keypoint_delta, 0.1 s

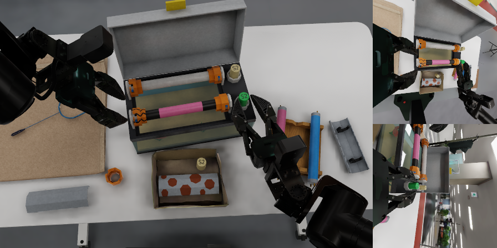R 137 682 369, -28 10 95, 96 -1 29, 32. L -148 643 326, 49 87 3, 18 -7 -98, 54. Camera 824, -1 91 41, 100 1 0

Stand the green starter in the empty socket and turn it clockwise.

R500500500494500498507500502 L500500500499500504501500496
